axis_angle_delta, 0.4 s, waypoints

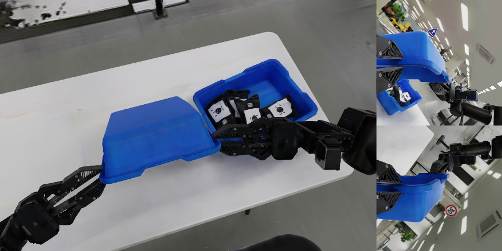R 352 -126 276, 25 97 3, 71 -20 68, 13. L 350 121 275, 32 -94 8, -69 -29 -66, 14. Camera 129 8 826, 44 -14 -89, -30 -95 0

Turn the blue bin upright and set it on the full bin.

right position: 3.4 -3.1 6.6; rotation: 0.31 0.92 -0.26 19.5; gripper: 0.0
left position: 3.2 -4.3 6.5; rotation: -0.32 0.93 0.16 18.6; gripper: 0.0
